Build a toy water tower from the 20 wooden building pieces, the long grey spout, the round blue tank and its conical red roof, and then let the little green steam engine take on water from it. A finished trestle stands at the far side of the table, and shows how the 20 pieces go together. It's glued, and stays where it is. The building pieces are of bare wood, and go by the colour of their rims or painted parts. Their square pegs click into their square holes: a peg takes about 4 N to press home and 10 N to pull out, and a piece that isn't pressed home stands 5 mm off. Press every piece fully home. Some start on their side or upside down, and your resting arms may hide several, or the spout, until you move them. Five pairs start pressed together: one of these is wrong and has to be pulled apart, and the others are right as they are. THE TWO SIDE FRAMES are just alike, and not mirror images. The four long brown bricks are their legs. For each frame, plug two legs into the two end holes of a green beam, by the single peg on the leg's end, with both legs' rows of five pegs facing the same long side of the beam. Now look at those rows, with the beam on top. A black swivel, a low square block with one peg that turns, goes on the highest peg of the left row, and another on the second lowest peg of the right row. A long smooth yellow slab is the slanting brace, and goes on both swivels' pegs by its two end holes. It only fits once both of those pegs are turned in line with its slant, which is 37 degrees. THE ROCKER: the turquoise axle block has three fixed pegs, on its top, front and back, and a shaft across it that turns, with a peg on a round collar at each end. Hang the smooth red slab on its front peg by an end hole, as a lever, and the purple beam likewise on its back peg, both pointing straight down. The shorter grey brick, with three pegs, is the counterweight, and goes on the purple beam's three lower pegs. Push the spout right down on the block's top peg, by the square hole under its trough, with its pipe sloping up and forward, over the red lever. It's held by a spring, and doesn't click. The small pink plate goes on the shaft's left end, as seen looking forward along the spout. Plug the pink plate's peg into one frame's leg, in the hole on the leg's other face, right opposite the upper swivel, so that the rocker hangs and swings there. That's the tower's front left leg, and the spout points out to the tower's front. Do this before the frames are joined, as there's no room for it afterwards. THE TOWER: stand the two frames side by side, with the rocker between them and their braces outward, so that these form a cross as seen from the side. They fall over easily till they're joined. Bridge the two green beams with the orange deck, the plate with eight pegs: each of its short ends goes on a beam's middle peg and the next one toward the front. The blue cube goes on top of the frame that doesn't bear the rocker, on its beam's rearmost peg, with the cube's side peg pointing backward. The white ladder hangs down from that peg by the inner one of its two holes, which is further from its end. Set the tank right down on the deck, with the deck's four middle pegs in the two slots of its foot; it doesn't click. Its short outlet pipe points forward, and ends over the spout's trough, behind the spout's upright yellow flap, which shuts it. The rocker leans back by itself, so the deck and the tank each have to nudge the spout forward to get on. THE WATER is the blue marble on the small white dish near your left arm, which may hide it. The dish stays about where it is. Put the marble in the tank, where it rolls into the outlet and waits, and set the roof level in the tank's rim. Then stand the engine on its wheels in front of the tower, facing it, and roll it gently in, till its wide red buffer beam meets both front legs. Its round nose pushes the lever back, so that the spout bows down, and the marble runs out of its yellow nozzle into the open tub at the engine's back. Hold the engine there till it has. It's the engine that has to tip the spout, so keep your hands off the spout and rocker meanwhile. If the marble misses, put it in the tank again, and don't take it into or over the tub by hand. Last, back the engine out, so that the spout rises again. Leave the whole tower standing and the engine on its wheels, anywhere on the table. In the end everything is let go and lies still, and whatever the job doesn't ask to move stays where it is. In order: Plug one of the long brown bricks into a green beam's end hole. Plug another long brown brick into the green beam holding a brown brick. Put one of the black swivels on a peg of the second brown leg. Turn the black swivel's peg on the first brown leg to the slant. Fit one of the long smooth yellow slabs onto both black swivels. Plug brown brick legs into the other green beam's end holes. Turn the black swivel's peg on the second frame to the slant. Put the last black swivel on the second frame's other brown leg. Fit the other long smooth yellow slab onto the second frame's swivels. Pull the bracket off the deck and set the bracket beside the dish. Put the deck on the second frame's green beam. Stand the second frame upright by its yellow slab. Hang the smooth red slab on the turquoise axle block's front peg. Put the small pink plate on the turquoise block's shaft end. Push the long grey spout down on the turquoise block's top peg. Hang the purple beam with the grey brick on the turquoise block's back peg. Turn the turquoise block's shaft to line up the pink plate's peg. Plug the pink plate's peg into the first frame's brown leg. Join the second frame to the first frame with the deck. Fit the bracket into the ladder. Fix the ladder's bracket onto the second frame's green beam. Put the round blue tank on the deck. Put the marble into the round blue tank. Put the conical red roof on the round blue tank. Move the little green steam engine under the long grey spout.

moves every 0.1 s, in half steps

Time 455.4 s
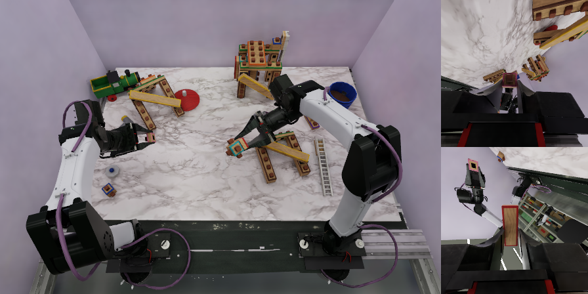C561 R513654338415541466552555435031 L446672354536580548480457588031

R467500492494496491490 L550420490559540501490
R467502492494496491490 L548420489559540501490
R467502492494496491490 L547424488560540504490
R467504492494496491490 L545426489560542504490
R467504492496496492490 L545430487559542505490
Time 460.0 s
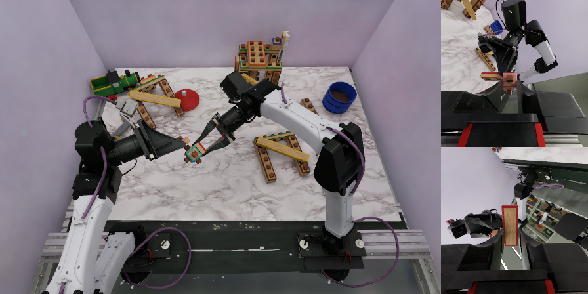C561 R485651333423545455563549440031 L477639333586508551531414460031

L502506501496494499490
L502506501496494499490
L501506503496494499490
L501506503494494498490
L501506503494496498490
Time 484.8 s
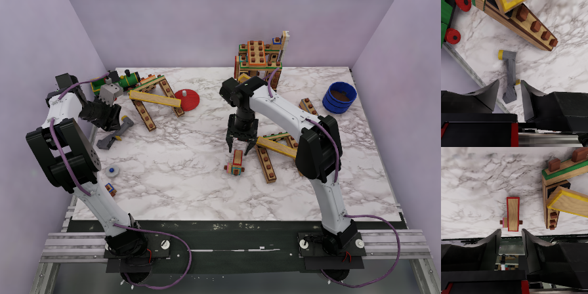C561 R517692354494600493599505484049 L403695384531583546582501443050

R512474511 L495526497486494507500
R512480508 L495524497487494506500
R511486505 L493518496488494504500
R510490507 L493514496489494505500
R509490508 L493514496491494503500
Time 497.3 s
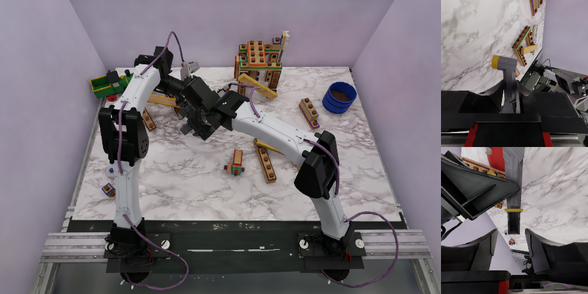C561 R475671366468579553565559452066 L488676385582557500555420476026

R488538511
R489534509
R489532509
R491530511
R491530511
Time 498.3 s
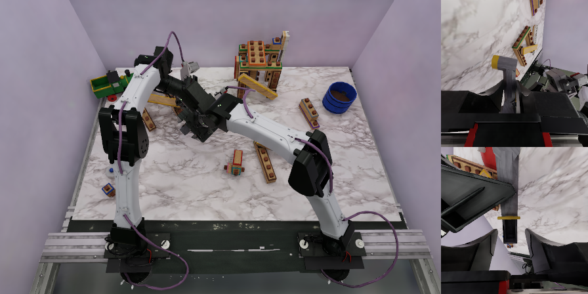C561 R473676367470580552566557451066 L488676385582557500555420476026

R500492500
R500496500
hold
R501500498500500500460
R501500498500500500460
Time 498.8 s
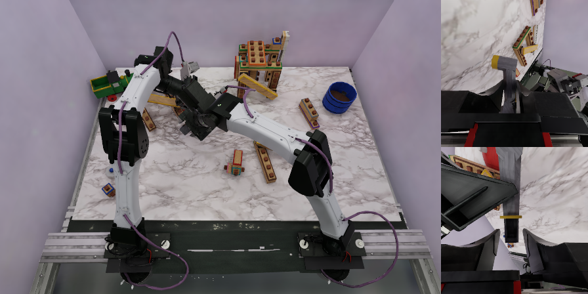C561 R473676367469580552566557451041 L488676385582557500556421476026

R501500498500500500460
R500498500500500500472
R502498501500500500473
R500498500500500500473
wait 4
L500500500500500500519
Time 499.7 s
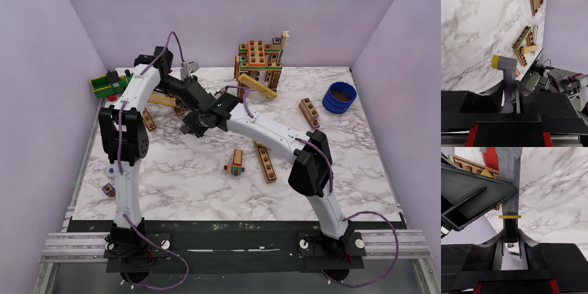C561 R473676367469580552566557451028 L488676385582557500556421476026

L500500500500500500519
L500500500500500500518
hold
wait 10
L492494502
R500500500 L482490505
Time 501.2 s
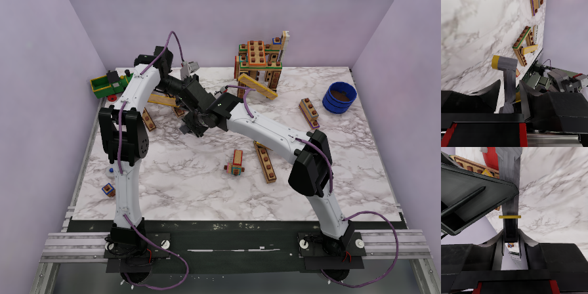C561 R473675367469580552566557451027 L488675385582557500556421475044

L479486506
L475490505
L473498501
R500506500 L472500498
R500504500 L475498498
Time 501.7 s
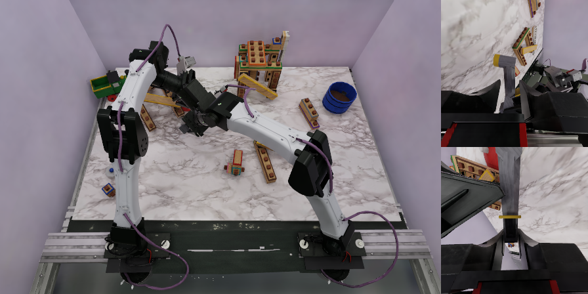C561 R473675368469580552566557451027 L485672387582558501556421473044

R500504500 L477496499
R500504500 L479496498
R500504500 L478498497
L479498496
L479498498
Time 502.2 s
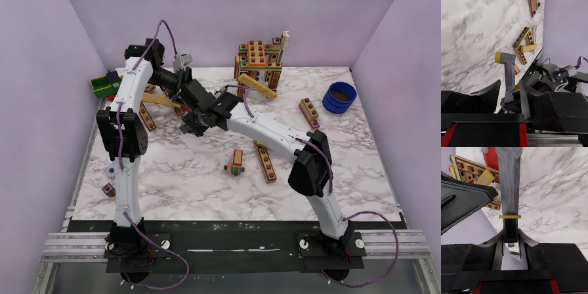C561 R473675368469580552566557451027 L482670387582558501556422473044

L479498498
L482498498
R527484503504496498490 L486500496494498498507
R552470505506492494490 L489504495494498498507
R573456505508488491490 L492506494495500497505
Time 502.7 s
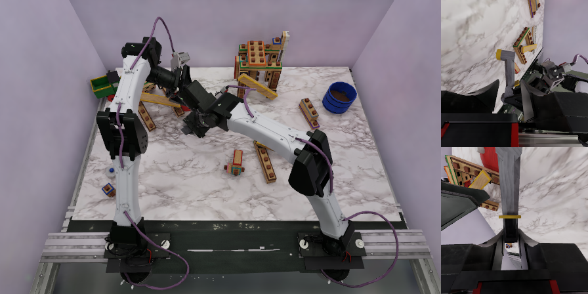C561 R476677368472581551568554451027 L481669388581558501556422473050

R569442505511488495490 L492506494
R572418500514484497490 L492504494
R574416487514480497490 L492504494494498498500
R583426480513478494490 L494504494494498498500
R564444480511480495490 L498504496
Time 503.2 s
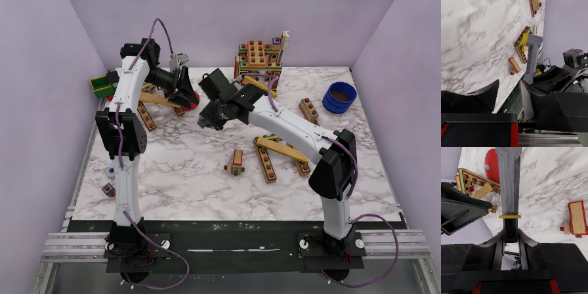C561 R490667369472579554573554458027 L479670387581558500556421475050

R570448482512482493490 L521498483496502507500
R572452478513480492490 L540494472496502517500
R584454472512478489490 L557494458492504526500
R568454478512482493490 L552488465498504525500
R569450476513480494490 L551474467504502529500
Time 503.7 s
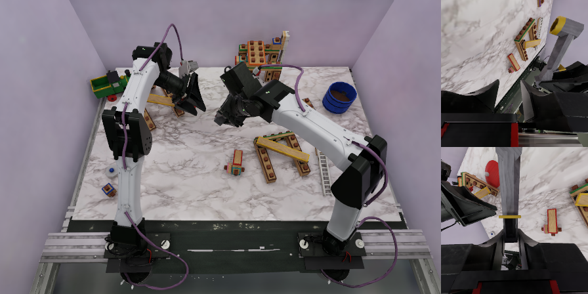C561 R503661368472578556578552466027 L486673382577564493561424478050

R573460469513480492490 L540472464505498532500
R585468463512478489490 L541472460506494538500
R568468470510480492490 L530476469506494530500
R569468469513480492490 L535480468508494532500
R570474463514478490490 L535486473509492533500
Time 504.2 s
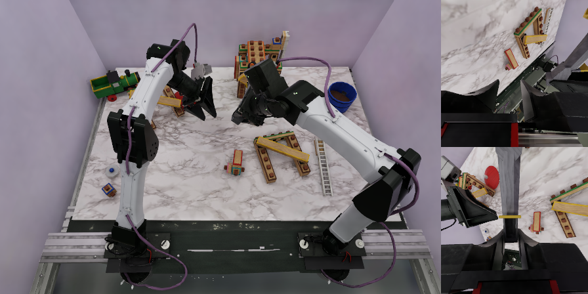C561 R515655365472576559583550475027 L493670375567574491571433478050

R583484454512476486490 L537490467509492537500
R564480466511480491490 L531486475511492531500
R564480468515478488490 L532490478512492532500
R570496463514476486490 L528496480512488532500
R584510457515474481490 L530502477512488537500
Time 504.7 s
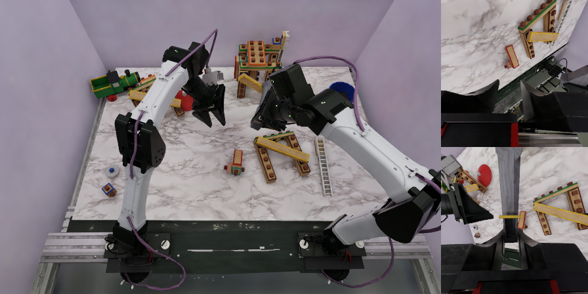C561 R531654358474575560589543485027 L500672368551585490583448480050

R566500469515478488490 L525498483512488529500
R560500478521476487490 L529504486513488530500
R558510481523472484490 L529514488513486535500
R564524483522472478490 L529520488512486537500
R570524484525470476490 L537530484514488540500
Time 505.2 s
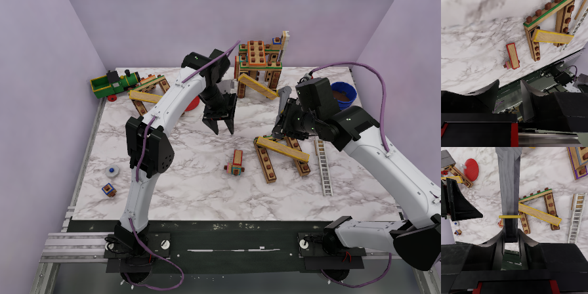C561 R546658353476574563594533497027 L507675362536593493591463481050

R568522488528466476490 L540542483513486542500
R556520492527468477490 L531546489511486541500
R553522492527468477490 L529552488513484542500
R545522494527468477490 L527548492517484540500
R545524494526472479490 L524542492519486539500
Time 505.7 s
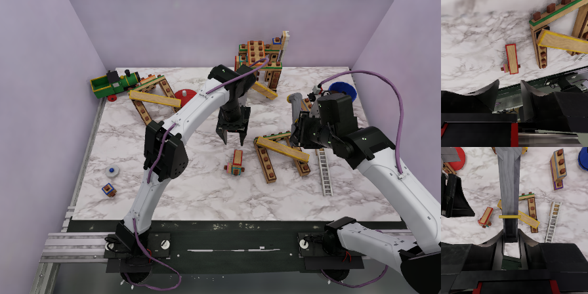C561 R560664350479571567598518512027 L514684356516599496597483482050

R531514497523476484490 L519530496518488531500
R521508502522478486490 L511530502518490524500
R512508503519480489490 L501530506516490520500
R513512502517482489490 L498530506515490517500
R512512501516484491490 L502524511517492511500
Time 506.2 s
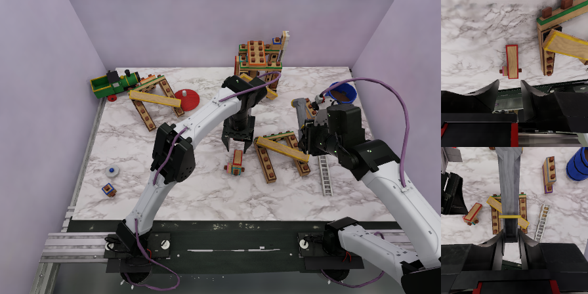C561 R566667348480569570598507520027 L516691354504600497599495484050

R509506501514484493490 L511518509518494509500
R506506502514486493490 L512512511518496505500
R506506502513486494490 L514504512518496505500
R506508502513488494490 L512506511518496505500
R505506503512488496490 L511498512518496505500
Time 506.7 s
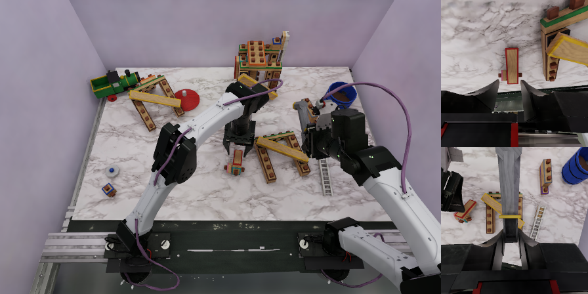C561 R569669348481568571597501525027 L516695353501600498599498485050

R498502506513490499490 L509496511518496505500
R494498506511490502490 L508492513517496504500
R491498506509492504490 L506490513517496504500
R491498506508492503490 L506490513515496503500
R491498506508494503490 L506490513515496503500
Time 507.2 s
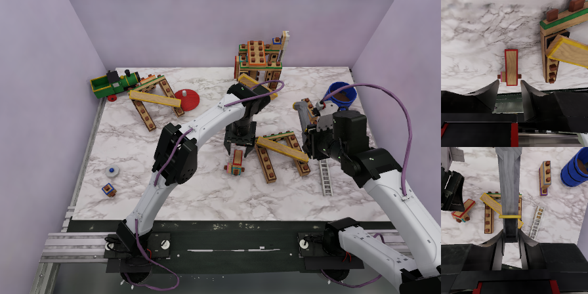C561 R570670348480566572596500527027 L517696353500600500599500485050

R492498504508494503490 L505490511513496502500
R495498504506496502490 L503490507512498501500
R496498502 L501488506507498500500
L499486504
L501488506
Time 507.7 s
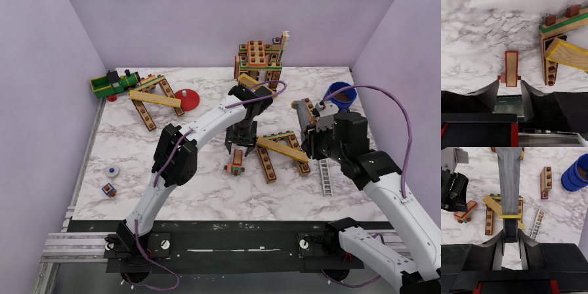C561 R569669349478563574596500529027 L517695354499600505599502487050

L502492504
L502494504
L502494501
L502496501
hold
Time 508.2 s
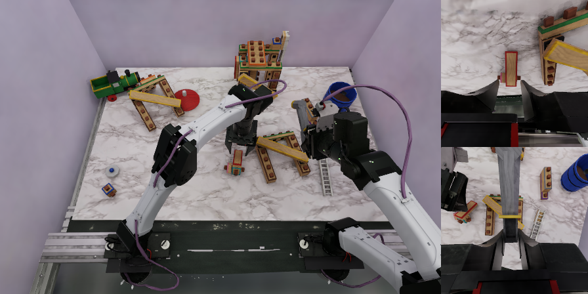C561 R569669349478563574596500529027 L518695354499600506599501487050

hold
hold
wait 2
L499510497
L501518496501500498500
L501530491
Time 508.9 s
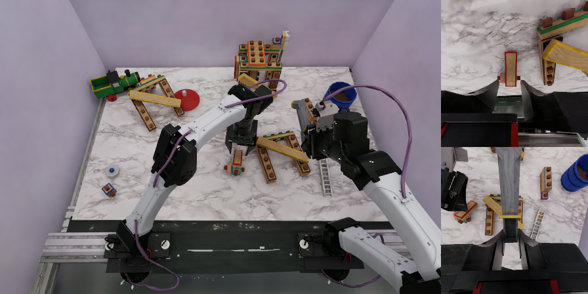C561 R569669349478563574596500529027 L518695354500600506599501487050

L499538490501500496500
L504542493
L508544496
L511538498
L509536497
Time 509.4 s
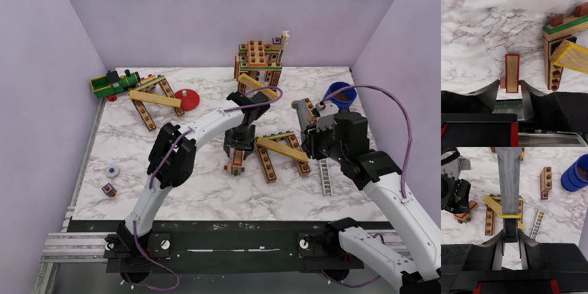C561 R569669349478563574596500529027 L517701353500600507599501487050

L508530496
L506530492
L504530491
L504528491
L506522492
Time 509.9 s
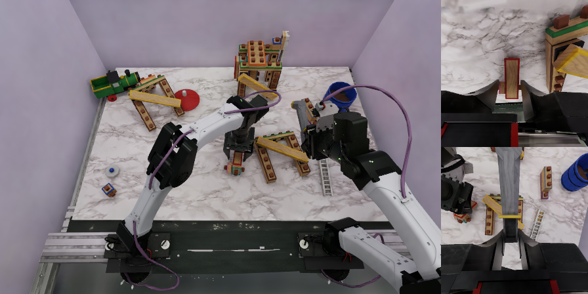C561 R569669349478564574596500529027 L517704353501600507599500487050

L506516492
L506514492
L504512491
L502512489
L502512489
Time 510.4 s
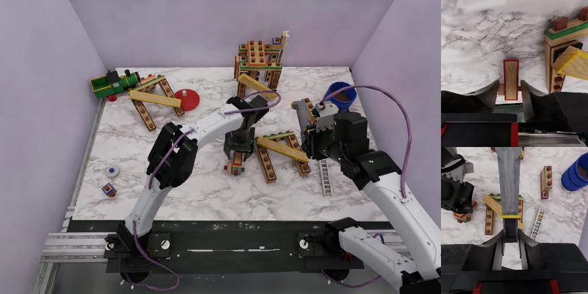C561 R569669348478564574596500529027 L517705353501600508599500487050

L502512489
L503508492
L502504497
hold
hold
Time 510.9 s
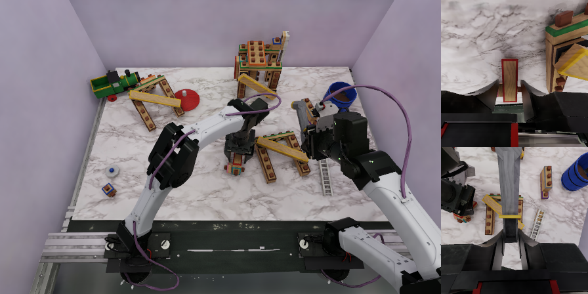C561 R569669348478564574596500529027 L517706352502600507599499487050

L499498502500500500460
L499498502500500500460
L499498502500500500462
L499498502500500500470
L499498502500500500470
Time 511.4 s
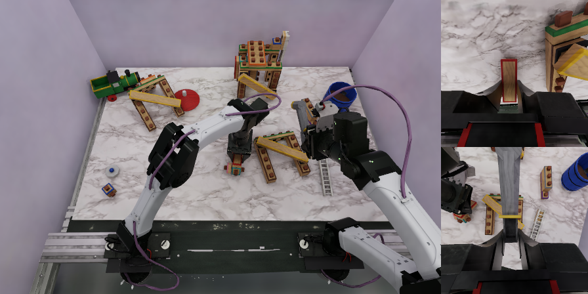C561 R569669348478564574596500529027 L518706352502600507599499487031

L497498501500500500470
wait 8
L498480499
L498458499
L482434498498486499490
L468414498497474498490
L452418490493458496490
